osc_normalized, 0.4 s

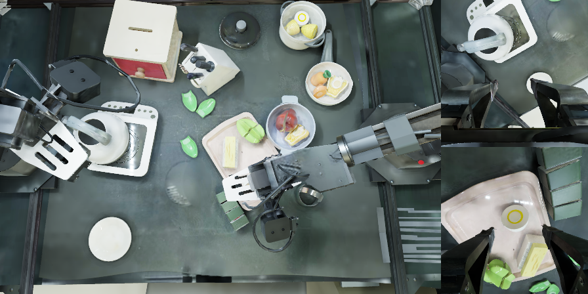R -93 -87 58, -1 7 -100, -20 98 7, 56. L -52 236 243, 0 2 -100, -63 -78 -1, 43. Camera -141 -11 708, 20 -1 -98, -2 -100 1

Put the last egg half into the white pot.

[0.003, 0.015, -0.176, 0.025, 0.005, 0.089, -0.92, 0.000, 0.000, 0.000, 0.000, 0.000, 0.000, -0.44]
